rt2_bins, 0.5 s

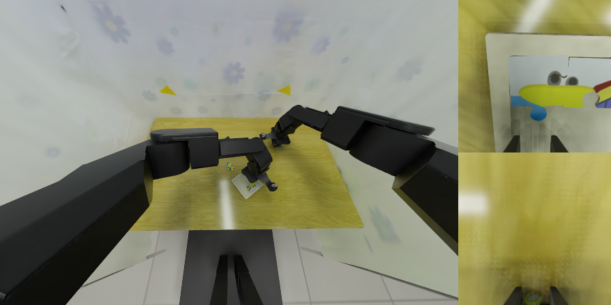R 599 -232 12, 2 0 -100, 99 13 2, 16. L 414 -88 23, 0 1 -100, -62 79 1, 17. Base. Camera 218 25 596, 49 -1 -87, 0 -100 1

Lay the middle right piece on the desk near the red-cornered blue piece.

0 123 130 130 125 133 131 210 121 125 121 128 129 131 210 128 128 128
